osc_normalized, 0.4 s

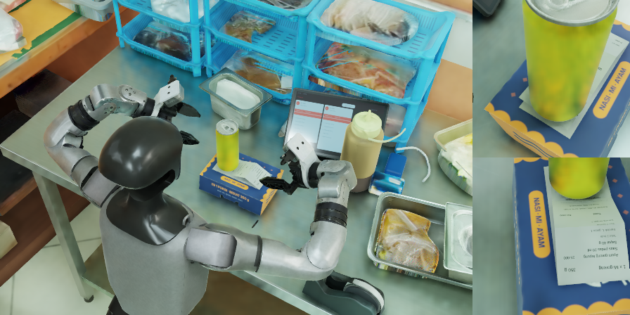R 288 -92 141, 2 88 -47, 100 -3 -2, 81. L 268 108 179, 48 -71 -51, -83 -56 0, 80. Camera -474 -498 1119, 56 37 -74, 55 -83 0

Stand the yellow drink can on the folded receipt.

[0.000, 0.000, 0.000, 0.000, 0.000, 0.000, -1.00, 0.002, -0.006, -0.002, 0.000, 0.000, 0.000, -1.00]
